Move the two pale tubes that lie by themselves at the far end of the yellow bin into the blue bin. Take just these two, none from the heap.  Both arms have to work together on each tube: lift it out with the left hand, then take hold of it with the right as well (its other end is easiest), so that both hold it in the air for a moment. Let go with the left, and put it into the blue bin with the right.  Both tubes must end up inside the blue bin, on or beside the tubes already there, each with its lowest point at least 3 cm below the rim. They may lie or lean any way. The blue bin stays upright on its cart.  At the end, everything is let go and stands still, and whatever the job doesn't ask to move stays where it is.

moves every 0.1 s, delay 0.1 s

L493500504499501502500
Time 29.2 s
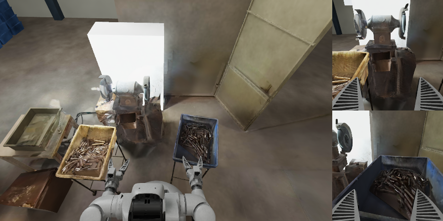C551 R555779366503533594600498497119e531732204 L422784363500537593600502500119e418729202

L487501509499502505500
L476500519498504509490
L466500526496506513490
L456498535495508516484
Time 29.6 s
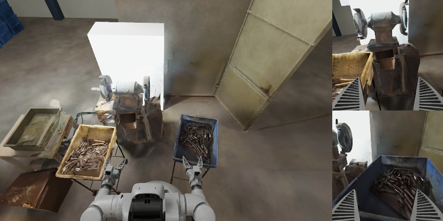C551 R555779366503533594600498497119e531732204 L411786368499541591599515495108e411736208

L450497540495509518489
L447498543495509520483
L447499544495509520489
L443499543495509521484
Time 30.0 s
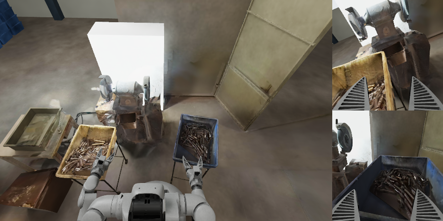C551 R555779366503533594600498497119e531732204 L389787383497549587590539481084e390744225

L442499542494509522490
L442499542494510522483
L443498543494510522489
L446502540492510521483
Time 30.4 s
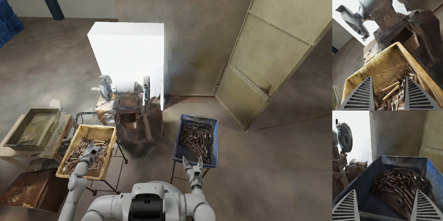C551 R555779366503533594600498497119e531732204 L365788398492555583572561466061e371736244

L451505538491510520490
L461513532487510518493
L470520527484510517500
L479525523481511515500
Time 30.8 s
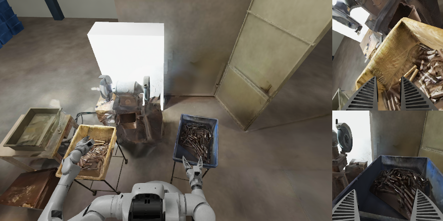C551 R555779366503533594600498497119e531732204 L349796410488568573550567445049e361721266

L484528521478510514500
L486526521477510514500
L480513527480510515500e508505569
L483514530480510514500e512535565
